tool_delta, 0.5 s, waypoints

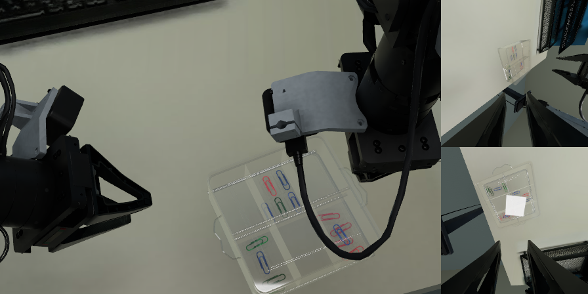R 129 543 291, -6 100 4, -10 -4 99, 44. L -90 564 246, 75 65 17, 63 -76 12, 33. Camera 707, -1 88 48, 100 1 0

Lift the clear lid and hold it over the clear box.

R516508515503496475499 L483507527485490489500
